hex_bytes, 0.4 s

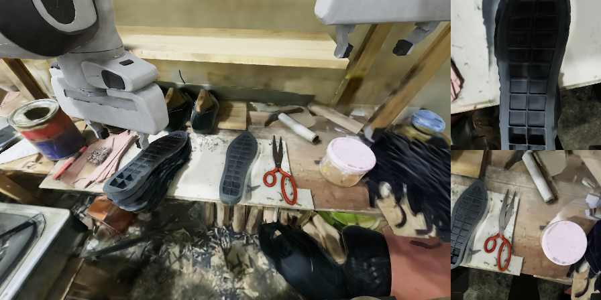R 218 109 304, 1 100 2, 100 -1 8, 78. L -198 258 270, -3 99 -17, 95 -2 -31, 78. Camera 437, 0 74 68, 100 0 0

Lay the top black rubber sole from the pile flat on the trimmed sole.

8008008008008008000007FF8089E28047F4821008
